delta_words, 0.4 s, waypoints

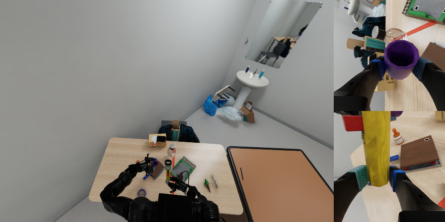R 31 1022 293, -85 29 44, 53 48 70, 30. L -74 997 416, 70 48 53, -5 77 -63, 39. Camera 1195, 2 72 70, 100 -2 0

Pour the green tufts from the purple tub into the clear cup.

R right 0 close 30 L left 5 down 37 near 22 tipnear 14 ccw 6 tipright 9 close 39
